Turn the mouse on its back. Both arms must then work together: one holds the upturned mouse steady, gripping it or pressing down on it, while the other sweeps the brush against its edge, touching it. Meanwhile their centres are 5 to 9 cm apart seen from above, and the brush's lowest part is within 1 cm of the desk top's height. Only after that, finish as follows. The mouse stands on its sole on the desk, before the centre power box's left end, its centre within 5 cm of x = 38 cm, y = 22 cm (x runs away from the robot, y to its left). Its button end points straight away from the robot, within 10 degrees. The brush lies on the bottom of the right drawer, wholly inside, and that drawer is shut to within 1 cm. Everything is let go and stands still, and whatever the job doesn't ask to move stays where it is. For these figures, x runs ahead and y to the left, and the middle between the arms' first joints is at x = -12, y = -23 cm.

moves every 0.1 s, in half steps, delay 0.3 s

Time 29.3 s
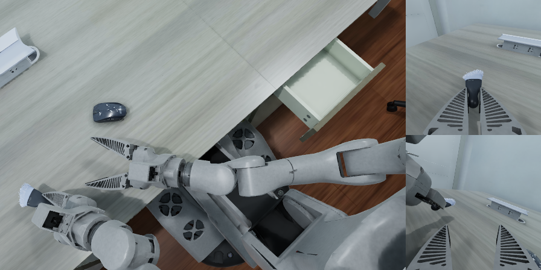C574 R426684284404521516511476596106e594672270 L400685260423558527533500594025e511671183

R485504478e480498496 Le499500501
R491502486e489500512 Le499500501
R499502504e496502529 Le499500501
R485504478496502499500
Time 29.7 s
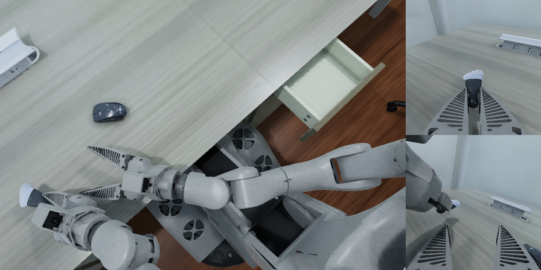C574 R423684278404521518514479597106e590671267 L400685260423558527533500594025e511671183

R485504478e481496494 Le499500501
R489500485e486498509 Le499500501
R488500484496504502500
R489502485e485498502 Le497500500
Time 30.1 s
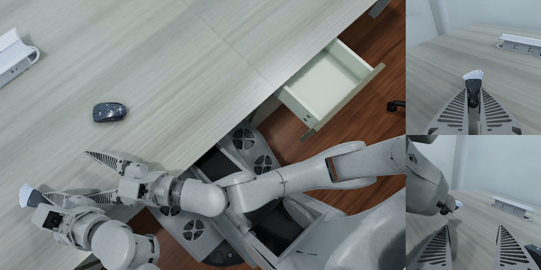C574 R421685275404522519515481597106e588671268 L400685260423558527533500594024e511671183

R492500488e490498515 Le497500500
R482500478497504500500
R483500480
R489496482
